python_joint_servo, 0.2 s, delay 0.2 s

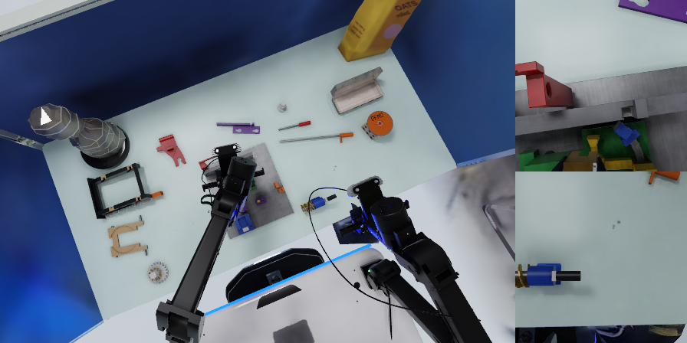R joints 9 55 60 -67 4 8, 221 -282 194, 47 -1 -88, -1 -100 0, 21. L joints -40 129 112 -46 -16 -29, 440 -17 80, 48 -7 -87, -15 -99 0, 16. Camera 284 -35 968, 14 -6 -99, -37 -93 0
right.servo_j([0.153, 0.952, 1.045, -1.170, 0.067, 0.133])
right.gripper.move(0.021)
left.servo_j([-0.694, 2.251, 1.947, -0.808, -0.276, -0.510])
left.gripper.move(0.016)

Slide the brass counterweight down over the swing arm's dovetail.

left.servo_j([-0.703, 2.295, 2.005, -0.820, -0.323, -0.576])
left.gripper.move(0.000)
